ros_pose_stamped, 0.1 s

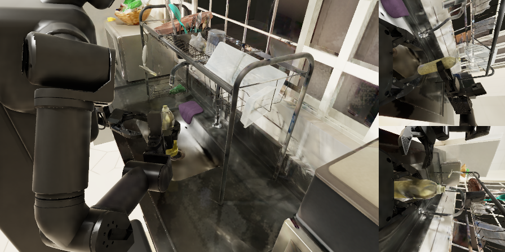R 287 68 191, 52 83 -19, 86 -51 8, 57. L 211 141 144, 77 -62 -18, -64 -73 -24, 82. Camera 16 -685 768, 35 72 -59, 90 -44 0
right_pose: {position: {x: 0.2870, y: 0.0675, z: 0.1911}, orientation: {x: -0.659, y: -0.402, z: -0.567, w: 0.287}}
right_gripper: {position: 0.0572}
left_pose: {position: {x: 0.2114, y: 0.1409, z: 0.1439}, orientation: {x: 0.688, y: -0.343, z: 0.625, w: 0.135}}
left_gripper: {position: 0.0817}

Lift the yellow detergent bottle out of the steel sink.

right_pose: {position: {x: 0.2748, y: 0.0766, z: 0.2121}, orientation: {x: -0.661, y: -0.388, z: -0.560, w: 0.316}}
right_gripper: {position: 0.0171}
left_pose: {position: {x: 0.1872, y: 0.1234, z: 0.1467}, orientation: {x: 0.686, y: -0.222, z: 0.661, w: 0.208}}
left_gripper: {position: 0.1028}
